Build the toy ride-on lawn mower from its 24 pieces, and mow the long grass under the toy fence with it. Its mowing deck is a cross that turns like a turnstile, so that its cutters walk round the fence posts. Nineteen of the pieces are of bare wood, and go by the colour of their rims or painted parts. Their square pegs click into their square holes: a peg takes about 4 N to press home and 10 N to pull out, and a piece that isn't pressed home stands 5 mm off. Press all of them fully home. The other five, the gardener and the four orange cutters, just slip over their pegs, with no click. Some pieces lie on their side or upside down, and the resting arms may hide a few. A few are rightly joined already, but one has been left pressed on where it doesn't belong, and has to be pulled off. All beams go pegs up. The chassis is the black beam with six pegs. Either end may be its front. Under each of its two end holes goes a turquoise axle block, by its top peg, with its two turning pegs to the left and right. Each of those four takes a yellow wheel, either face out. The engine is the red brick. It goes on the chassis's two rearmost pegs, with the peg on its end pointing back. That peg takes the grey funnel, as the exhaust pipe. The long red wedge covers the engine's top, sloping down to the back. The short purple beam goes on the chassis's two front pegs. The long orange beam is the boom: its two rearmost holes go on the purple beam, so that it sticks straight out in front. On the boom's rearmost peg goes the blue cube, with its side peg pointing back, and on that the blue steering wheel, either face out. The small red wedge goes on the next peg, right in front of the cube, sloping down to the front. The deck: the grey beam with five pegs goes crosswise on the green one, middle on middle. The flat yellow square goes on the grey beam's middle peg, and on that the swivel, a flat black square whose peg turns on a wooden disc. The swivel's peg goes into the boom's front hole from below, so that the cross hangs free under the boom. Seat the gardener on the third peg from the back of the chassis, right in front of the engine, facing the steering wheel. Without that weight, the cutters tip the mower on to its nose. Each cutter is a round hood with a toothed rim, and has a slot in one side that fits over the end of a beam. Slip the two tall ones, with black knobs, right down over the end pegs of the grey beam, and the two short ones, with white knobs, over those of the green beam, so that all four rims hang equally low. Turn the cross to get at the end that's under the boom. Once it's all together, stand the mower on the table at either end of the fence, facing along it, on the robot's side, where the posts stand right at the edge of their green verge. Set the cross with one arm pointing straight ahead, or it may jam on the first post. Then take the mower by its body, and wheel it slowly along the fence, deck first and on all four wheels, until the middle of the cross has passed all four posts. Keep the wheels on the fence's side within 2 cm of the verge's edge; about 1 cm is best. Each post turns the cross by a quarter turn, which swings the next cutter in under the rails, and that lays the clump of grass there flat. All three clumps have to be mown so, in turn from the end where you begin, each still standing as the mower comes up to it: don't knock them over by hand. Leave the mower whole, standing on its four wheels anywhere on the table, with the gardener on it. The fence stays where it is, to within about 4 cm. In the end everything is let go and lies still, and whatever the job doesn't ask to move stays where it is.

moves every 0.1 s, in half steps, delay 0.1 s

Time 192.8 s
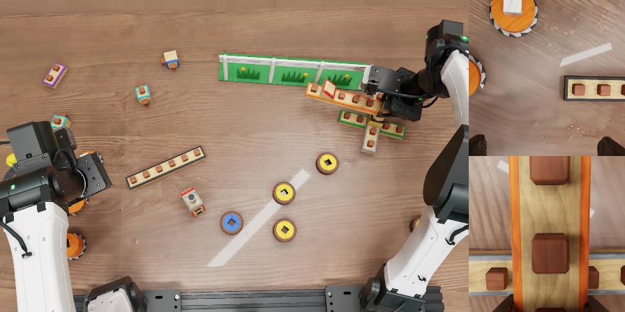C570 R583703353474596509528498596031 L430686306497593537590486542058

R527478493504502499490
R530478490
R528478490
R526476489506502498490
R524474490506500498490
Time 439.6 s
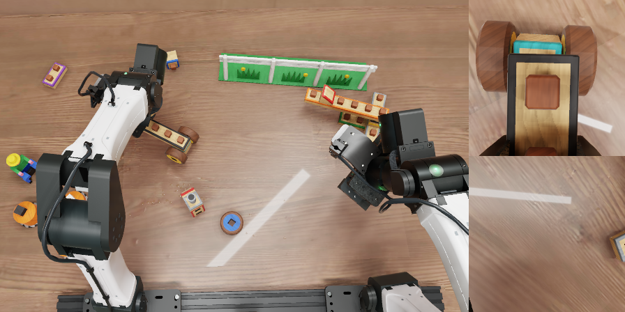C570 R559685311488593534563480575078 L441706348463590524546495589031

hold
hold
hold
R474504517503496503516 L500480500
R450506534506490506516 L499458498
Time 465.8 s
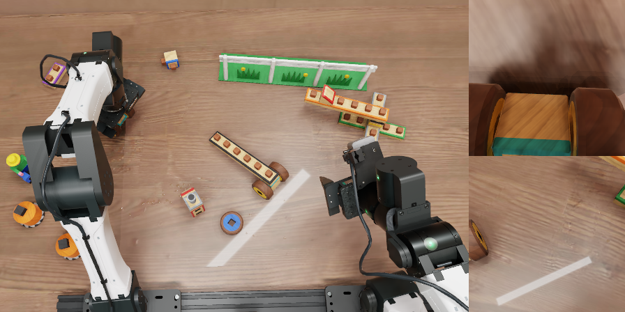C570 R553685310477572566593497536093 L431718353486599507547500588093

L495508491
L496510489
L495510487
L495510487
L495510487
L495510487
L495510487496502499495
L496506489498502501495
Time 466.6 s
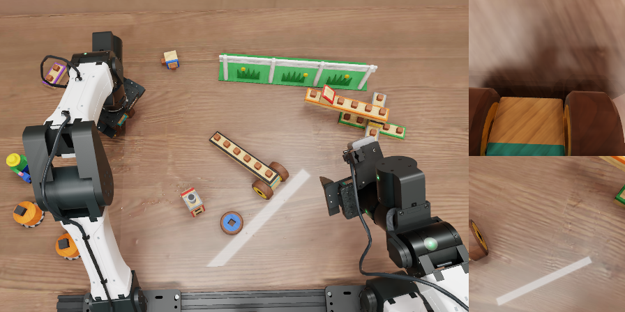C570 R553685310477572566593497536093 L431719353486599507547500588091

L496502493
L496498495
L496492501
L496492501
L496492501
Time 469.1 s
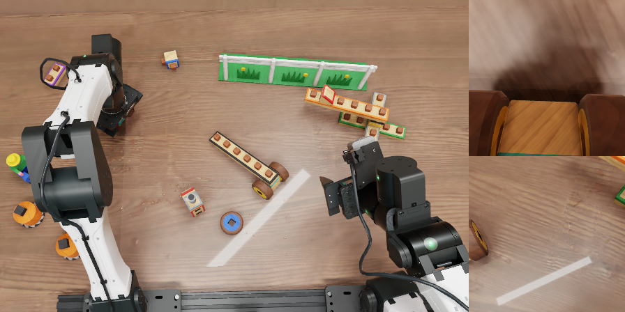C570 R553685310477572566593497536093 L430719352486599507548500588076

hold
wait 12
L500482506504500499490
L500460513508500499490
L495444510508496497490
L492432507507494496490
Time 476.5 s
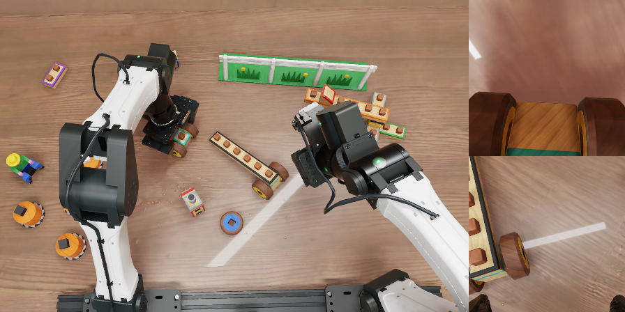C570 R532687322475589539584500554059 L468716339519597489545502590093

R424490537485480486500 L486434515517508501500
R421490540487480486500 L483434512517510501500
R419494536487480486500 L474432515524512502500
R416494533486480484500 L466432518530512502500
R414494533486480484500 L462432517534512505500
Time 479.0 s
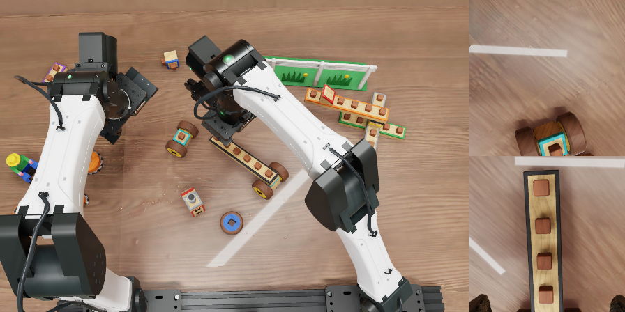C570 R498695335497600502568501574059 L447687344505594535563470571093

R492508496 L496490499
R495506498 L498494501
hold
hold
hold
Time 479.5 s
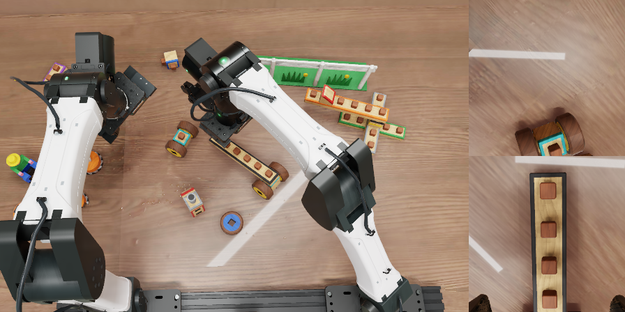C570 R497696335497600501566501575059 L446686344505593537564469570093

hold
R496526501
R492554503499498498500
R497582497
R506594487494498494500
R512578485494498494500
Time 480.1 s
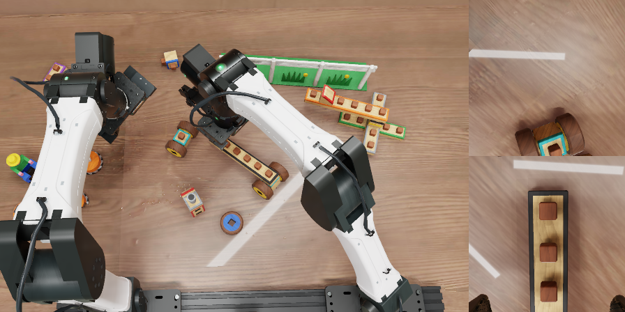C570 R495705336497600503565500576059 L446686344505593537564469570093

R513564487494500494500
R509556490494500494500
R509552490494500494500
R509552490494500496500
R509546490
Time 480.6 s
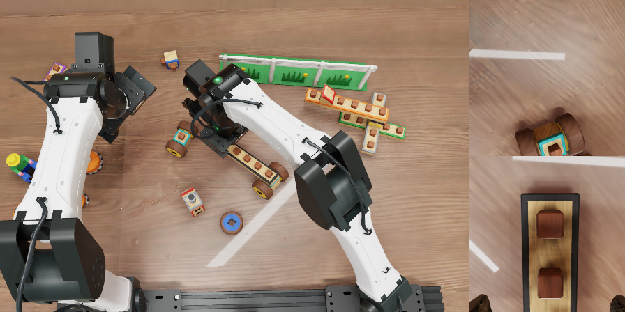C570 R495714335499600501565500576059 L446686344505593537564469570093

R508540491
R509536489
R509532490
R509526490
R508522491
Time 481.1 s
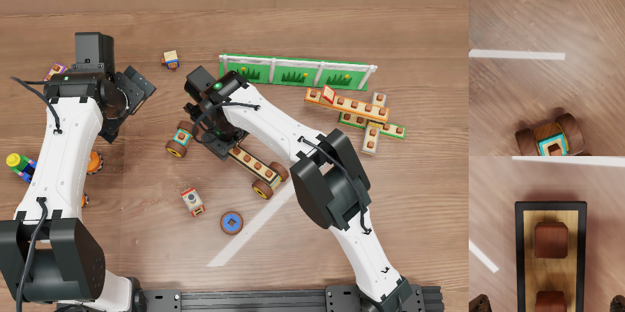C570 R496718335499600501565500576059 L446686344505593537564469570093

R503514497498500501500
R498510501501500502500
R500510500501500502492
R501510497500500500492
R505510496
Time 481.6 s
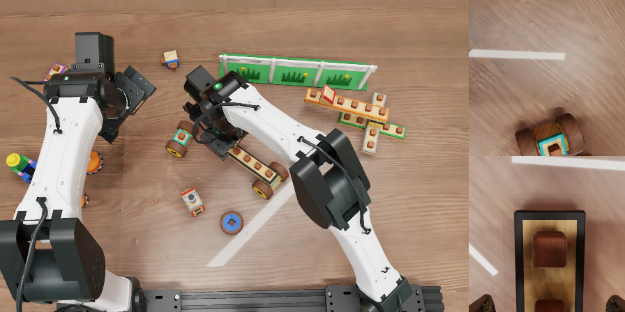C570 R495718336498600502565500576052 L446686344505593537564469570093

R504510494
R504510494
R504510494
R504510494497502499495
R503506497498502501495
hold
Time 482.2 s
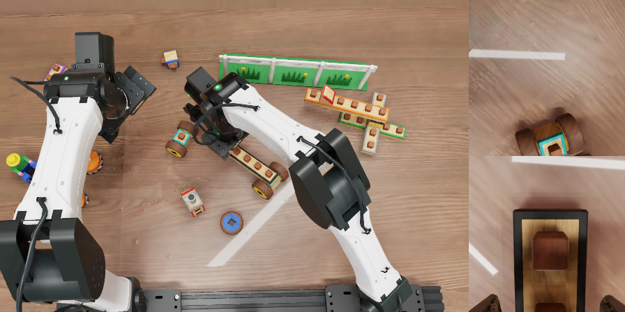C570 R495719335498600501565500576048 L446686344505593537564469570093

hold
hold
hold
R500496500500500500494
R500496500500500500494
hold
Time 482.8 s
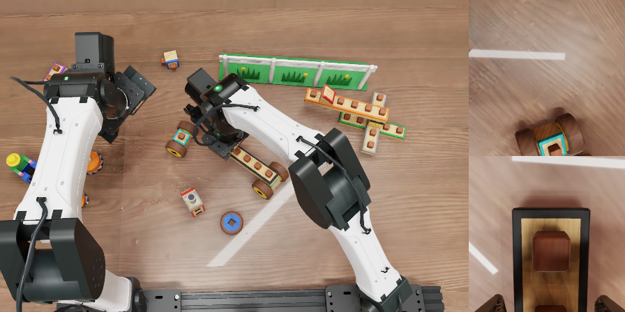C570 R495720335499600501565500576042 L446686344505593537564469570093

hold
hold
hold
R500498500500500500460
R501498502500500500460
R501498502500500500470
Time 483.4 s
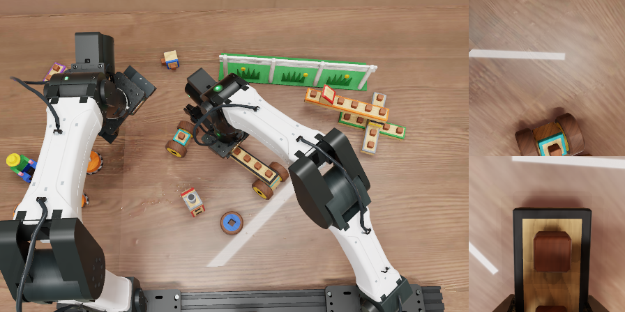C570 R495720335499600501565500576031 L446686344505593537564469570093

R499498503503500501470
R499498503503500501470
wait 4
R495476504503500503490 L474492498499500504500
R492454509506500506490 L449484494499502511500
R493438511507500508490 L425484492499504515500
R494422515510500509490 L416482495502506518500
R494418519510500511490 L430480500503508516500
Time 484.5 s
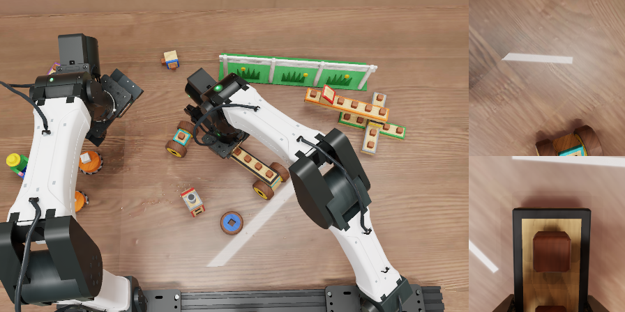C570 R496718334499600500565500576031 L435687342500594535564473572093

R490402514514494516490 L439488502503510516500
R487390506515488520490 L446494502503512516500
R463394502519478525490 L461494505503510514500
R440408497520472527490 L480496503501508508500
R437434496516472522490 L495498504499508504500
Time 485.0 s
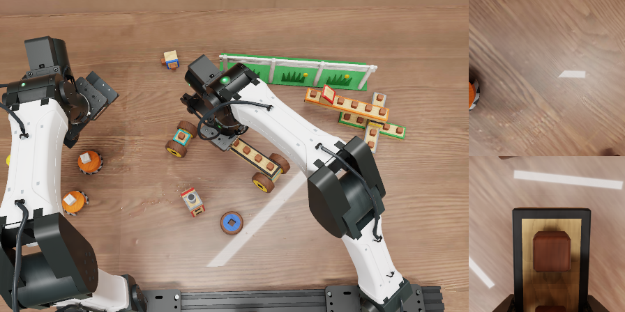C570 R492703336488599509560500580031 L426686341494593535567477571093

R430458492513472519490 L497498503501506504500
R431464496513476519490 L499498504
R435470501513478519490
R446476502511482515490
R460480501508486510490
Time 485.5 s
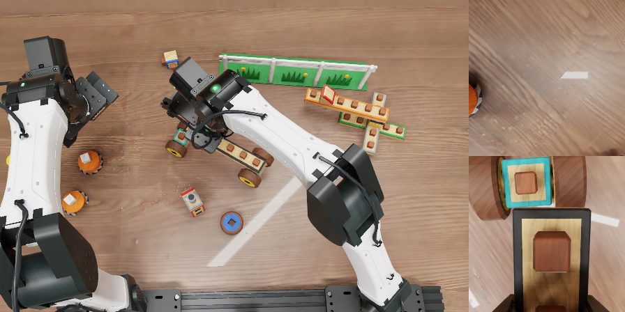C570 R482701335478597513549499587031 L425686341494593536569478569093

R473490501504490507490
R478498503504494507490
R480504505504494505490
R487512498
R491520492
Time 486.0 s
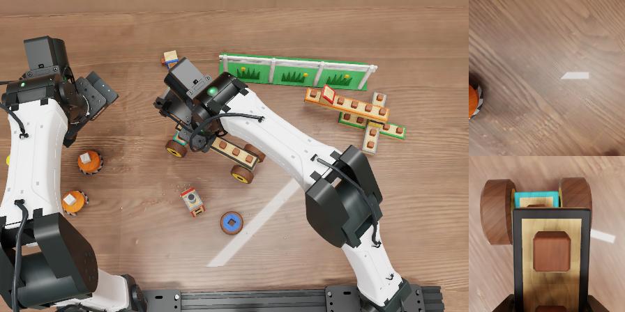C570 R479701336475595516547498588031 L425686341494593536569478569093

R491526492
R493524492
R494518494
R494514494
R494514494
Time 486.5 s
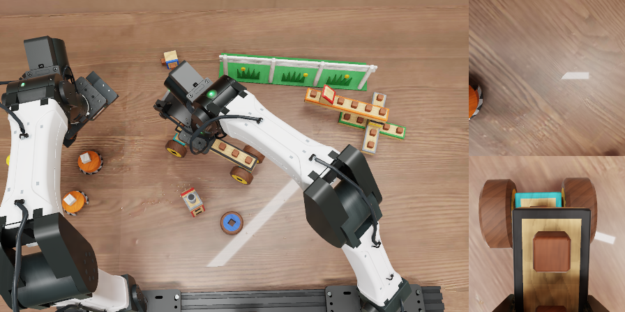C570 R478702335474595516546498589031 L425686341494593536569478569093

R494514494
R494512494
R494512496
R497512497
R497506499
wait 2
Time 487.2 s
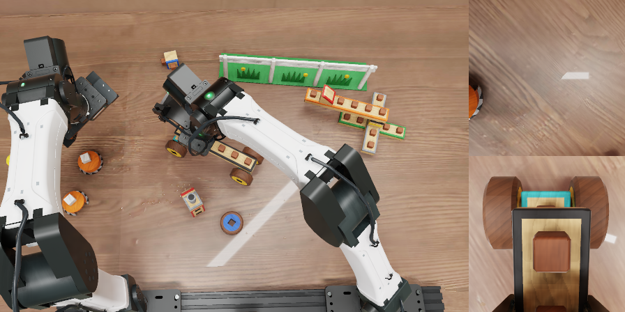C570 R478704335475596514545498589031 L425686341494593536569478569093

hold
R491500505503500508490
R484502508506500513490
R486504503504500511490
R499504496
R499498496
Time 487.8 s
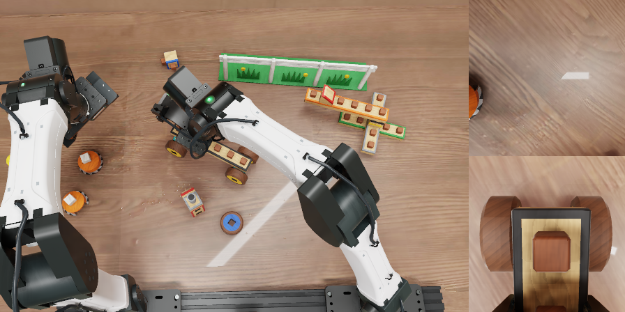C570 R475707336470594516544499590031 L425686341494593536569478569093

R502500495498500501490
R503502497
hold
R503498497
R503498497
R504498499
R504498499
R504498499
R504498499
R504498499
hold
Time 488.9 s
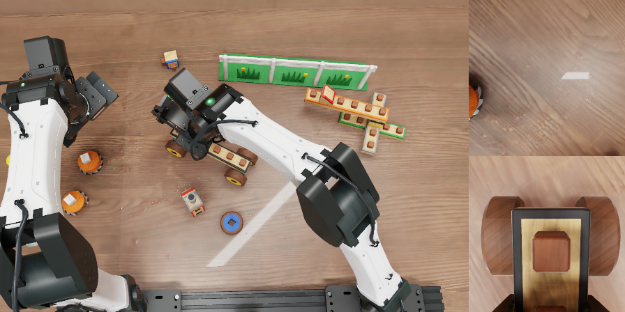C570 R475708336470594516544499590031 L425686341494593536569478569093

R502496499
R501494502
R501494502
R499492503
R501492502
R499494503
R499494503
R499492503
R499494503
R499494503
R501494502
R501494502
R499494503
R500494500
R499494503
R500494500
R501494504500502500490
R504496507
R504496507
R501494504
R501496504
R501496504
R501494504
R501494504
R501496504
R499494504
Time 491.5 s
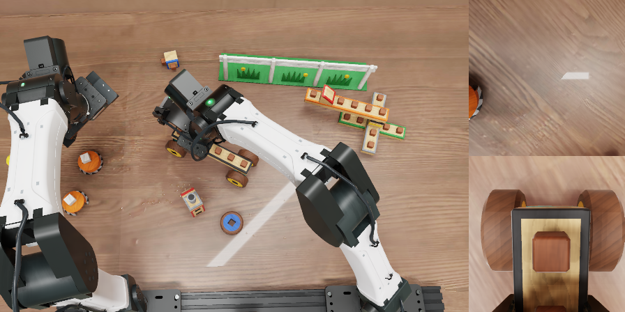C570 R476709335470594515544500590031 L425686341494593536569478569093

R499494504
R499494504
R499496504
R499496503
hold
hold
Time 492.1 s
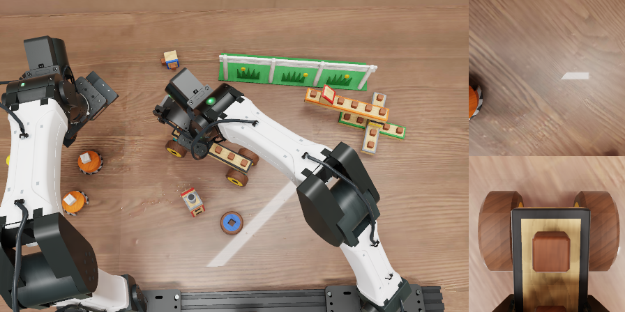C570 R476708336470594515544500590031 L425686341494593536569478569093

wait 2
R500506500499502498490
R502510499
R502516499497500497490
R501522497
R501526497496500495490
R503532497496500493490
R503536497496500493490
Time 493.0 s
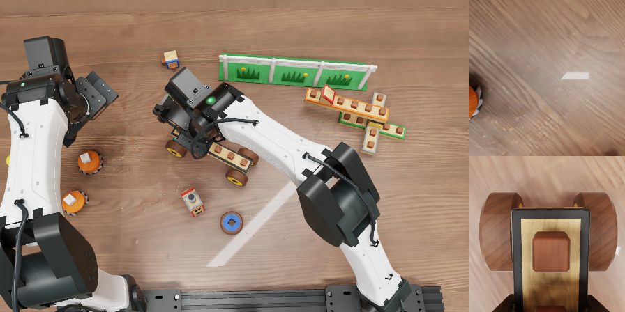C570 R476707336470594515544500590031 L425686341494593536569478569093

R503544497494500494490
R503544497493500492490
R503544497493500492490
R503544497494500494490
R505548496493500492490
R504548494493500492490
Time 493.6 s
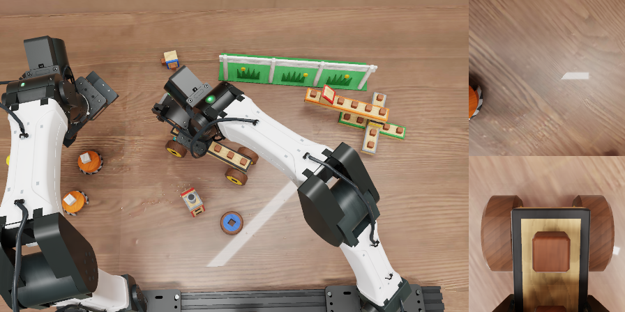C570 R476707336470594515545500590031 L425686341494593536569478569093

R504542494494500494490
R503524497
R503522497
R503522497
R503522497
R503512497
R501504497
R501496497499500498490
R501488497
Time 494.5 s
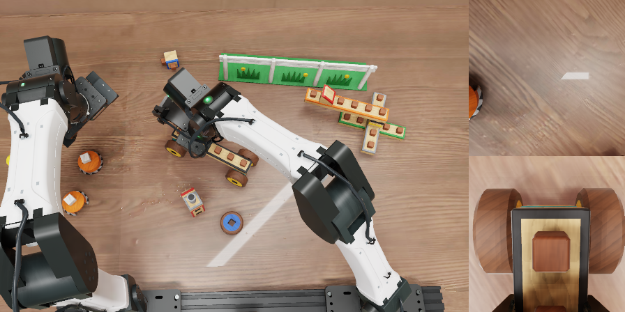C570 R475710336472595513544501590031 L425686341494593536569478569093

R502480499
R500472500503500501490
R501466502506500504490
R506462500508500506490
R511460496509500508490
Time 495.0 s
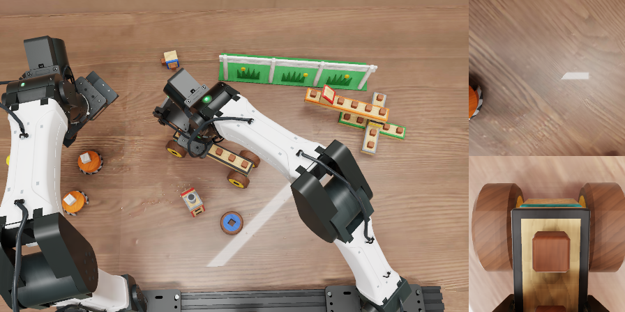C570 R476711335473596512545501590031 L425686341494593536569478569093

R516458492510500509490
R518458492509500508490
R519460494508500506490
R515462495508500506490
R509462497508500506490
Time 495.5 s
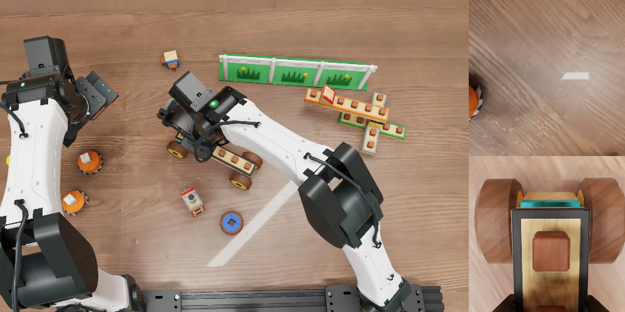C570 R478710334471595514545500589031 L425686341494593536569478569093

R508462497506500504490
R508462499506500504490
R508462499506500504490
R506464500506500504490
R501468502506498504490
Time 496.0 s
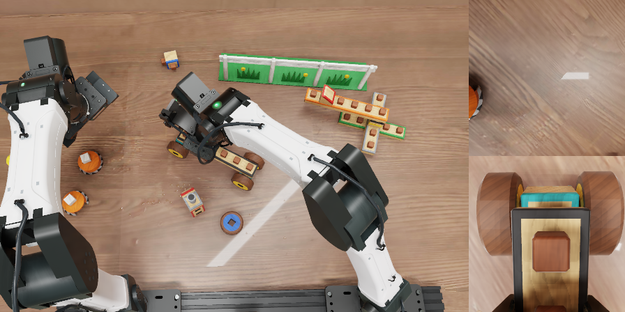C570 R479707334470594516545500589031 L425686341494593536569478569093

R500482500
hold
R502504499
R502504499
hold
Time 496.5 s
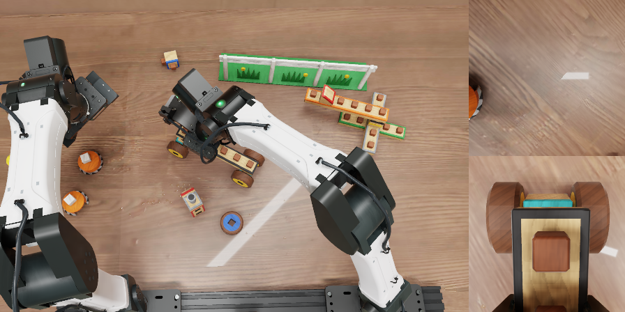C570 R479704334469593517544499590031 L425686341494593536569478569093

hold
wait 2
R516478505500506500490
R534454507502510499490
R530452509502510499490
R541450516505514502490 L519502500496498499500
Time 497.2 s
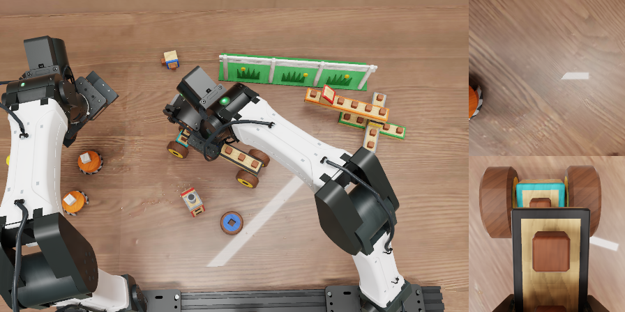C570 R483701334470594517547499589031 L425686341494593536569478569093

R554462517503518501490 L540506501492496496500
R574468519502524499490 L555508500489492498500
R583472520502526499490 L569512498487488498500
R584474516502526499490 L573512496487484500500
R583476514502526499490 L575512496487482500500
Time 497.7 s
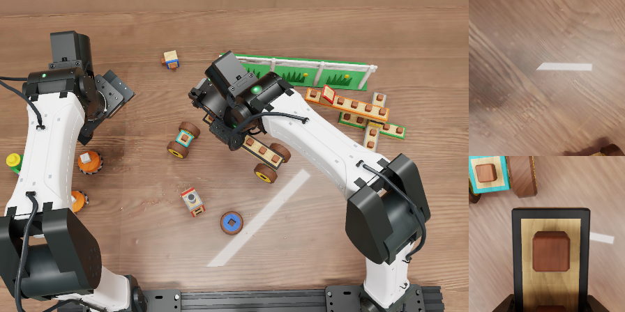C570 R498694338472593522557498582031 L437688342495595530568482571093

R582476512502526499490 L574512494488480502500
R582476512502526499490 L573512492489480504500
R584478510501528497490 L573512490489480506500
R585480507501528497490 L570510489490480508500
R584480505501528497490 L569512487491478510500
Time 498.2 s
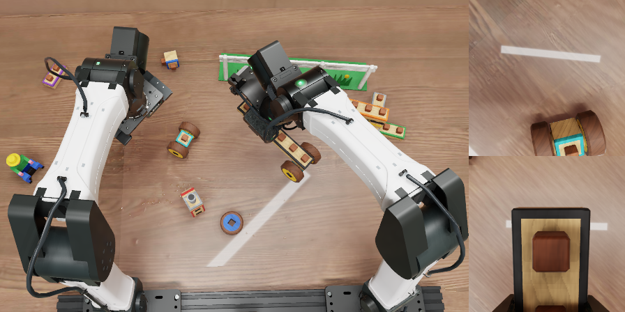C570 R515689340476593528570497571031 L454690341492597521563489577093

R584480503501528497490 L569512487493478511500
R573482503501526497490 L571516486496478512500
R559486501499522498490 L566518484496478514500
R546492499499518498490 L556520485498478513500
R534496499499514498490 L536514488500480513500
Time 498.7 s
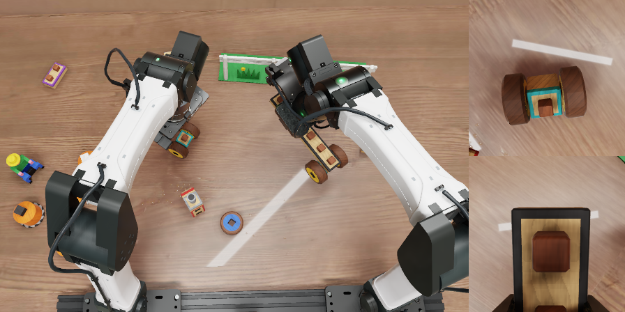C570 R530685341481593532580496560031 L471693338484597516557496582093

R518500498499510498490 L518520492500480513500
R508500499497506499490 L506526494500480513500
R504502499 L504530494499482511500
L502528493499484511500
L497524492501490508500
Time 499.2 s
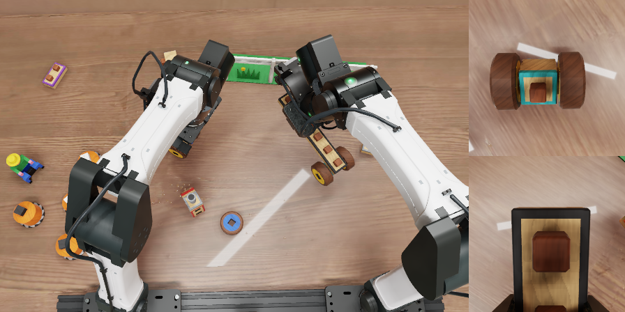C570 R532685341482593532581495558031 L474698338478597514548499588093

L494524494500492506500
L489526491498496507500
R501500504 L485532486494496506500
R499500504 L483536482492498507500
R499500504 L483532482492498507500
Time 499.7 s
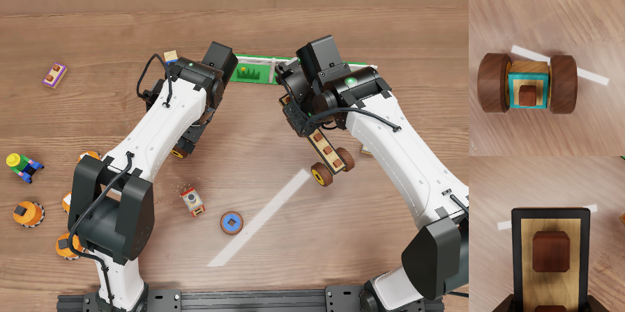C570 R532685340483593531582496557031 L475699339478596516545496589093

R499500504 L485526482492498507500
R499500504 L488522483492498507500
R499500504 L488522483492498507500
R499500504 L488520483494498506500
L488518483494498506500
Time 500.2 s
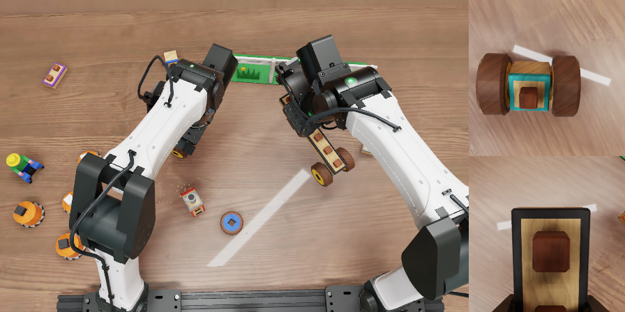C570 R532685341483593532582496557031 L474701339477596515545497589093

L489514487496498506500
L493508492
L494506496
L497504497
hold
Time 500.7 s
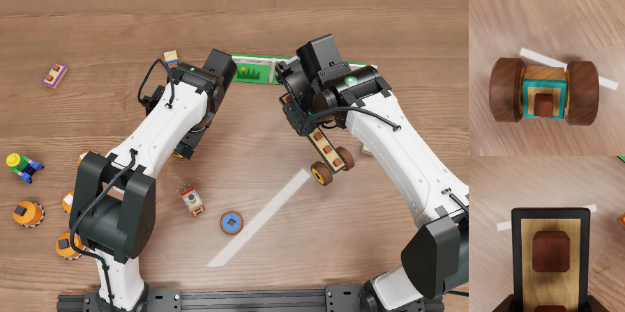C570 R532685341483593532582496557031 L473702337474596513544500590093

hold
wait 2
L491528499496500499500
L480554496492500501500
L478556493490500501500
L479554494490500501500
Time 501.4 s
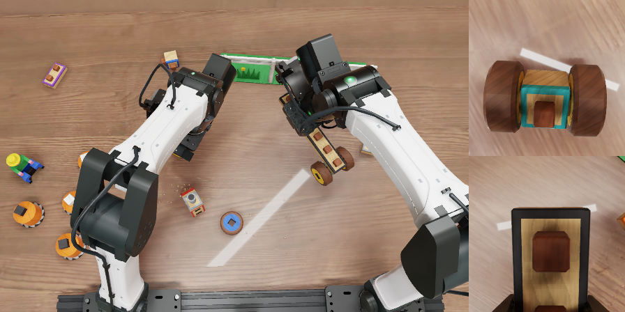C570 R532685341483593532582496557031 L471709336473596510543502590093

L487546500
L492538501
L489534498
L489528499
L490526501
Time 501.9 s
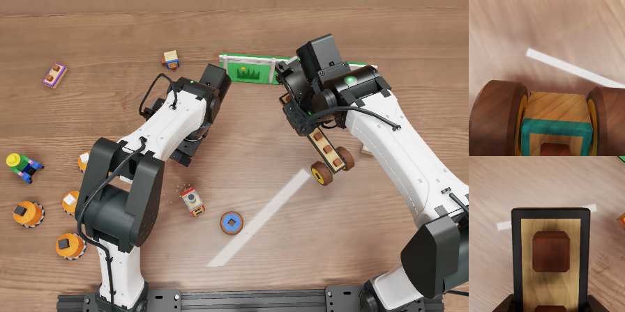C570 R532685341483593532582495557031 L470717337473596510543503590093

L490524501
L492518501
L494510500
L496504499
L499500504501504497500
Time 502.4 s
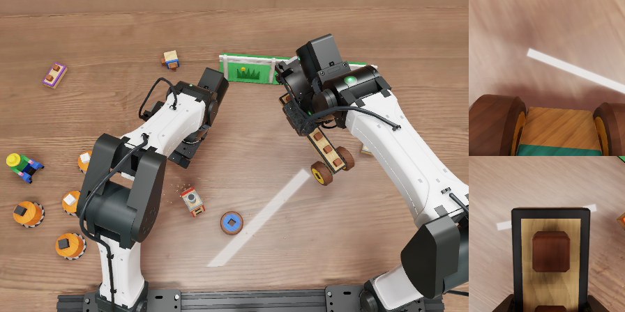C570 R532685341483593532582495557031 L469720337473596509543504590093

L504498507503506497500
L508494510503506497500
L509492508503506497500
L509492508503504497500
L506492506
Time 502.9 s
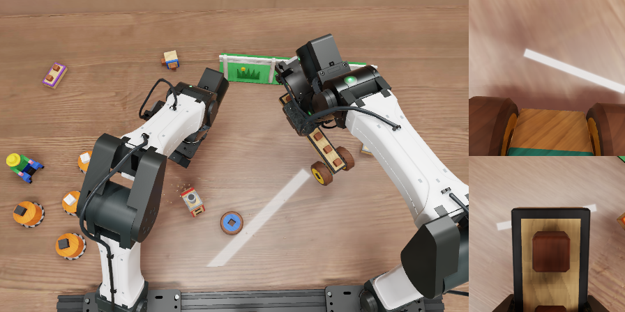C570 R532685341483593532582495557031 L469721338474596511544502590093

L504492505
L504492505
L506492504
L506492504501504497495
L504492505501502497495
L504492505
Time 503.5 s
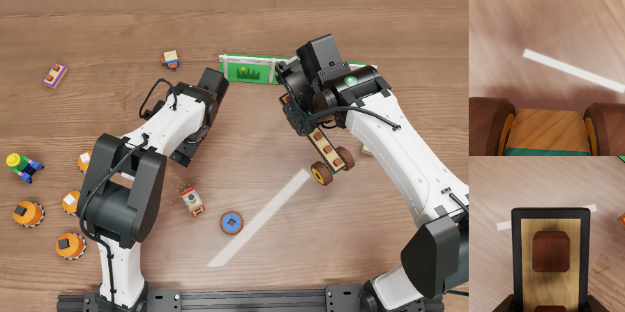C570 R532685341483593532582495557031 L469721338474596511545502589089

L506492504
L506492504
L504492505
L504492505
L504492505
L504492505
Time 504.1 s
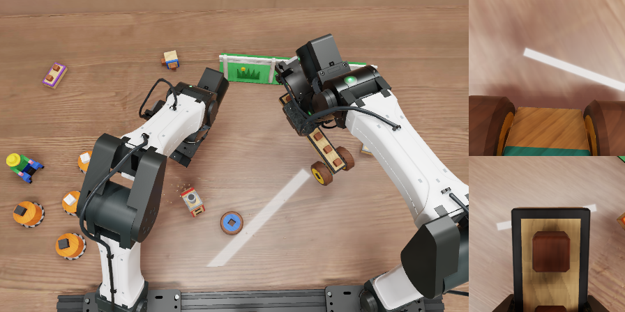C570 R532685341483593532582495557031 L470721338474596511545502589089

L502492506
L502494506
L501494504502500499460
L501494502502500499460
L501496502502500499460
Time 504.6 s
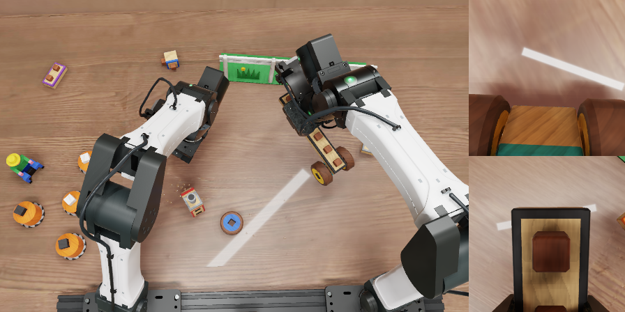C570 R532685341483593532582495557031 L470720338475596511545501589076

L500496500500500500460
L498498501500500500460
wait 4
L503482508504500499490
L506464513508500497490
L502454512507498496490
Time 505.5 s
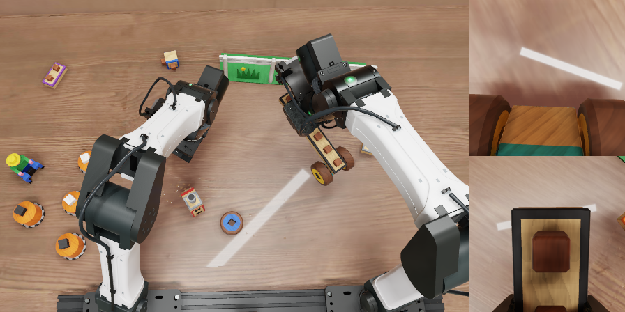C570 R532685341483593532582495557031 L471718340476596514545499589076

L494452506501498496490
L501472491490498484490
L511490482485498474490
L515508470480500471490
L521514468480500473490
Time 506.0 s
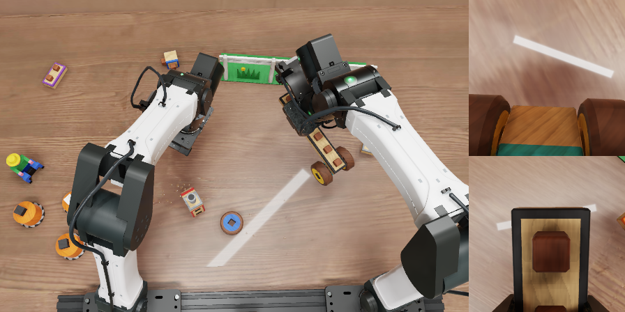C570 R532685341483593532582495557031 L472711339486598510545497589076

L519516468482502477490
L514516468483500480490
L505514471487500486490
L500520475489500491490
L498526475489500493490
